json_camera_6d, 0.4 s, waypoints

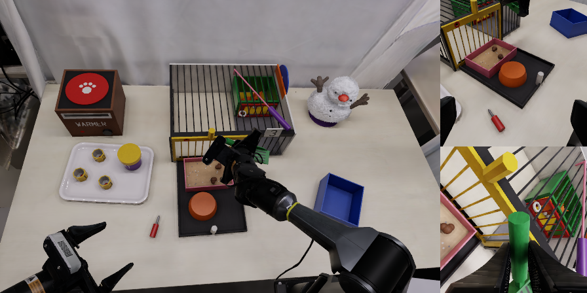R 45 1 777, -6 -35 94, 53 -81 -27, 15. L -225 211 588, 63 -27 73, 65 69 -31, 99. Camera 867, 10 -48 -87
{"right": {"position": [0.045, 0.001, 0.777], "rotation": [-0.848, -0.477, -0.233, 0.527, -0.807, -0.265], "gripper": 0.015}, "left": {"position": [-0.225, 0.211, 0.588], "rotation": [0.420, -0.673, -0.608, 0.653, 0.690, -0.313], "gripper": 0.099}}

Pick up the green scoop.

{"right": {"position": [-0.093, 0.024, 0.822], "rotation": [-0.826, -0.462, -0.321, 0.518, -0.848, -0.113], "gripper": 0.000}, "left": {"position": [-0.225, 0.211, 0.588], "rotation": [0.420, -0.674, -0.607, 0.654, 0.689, -0.312], "gripper": 0.100}}
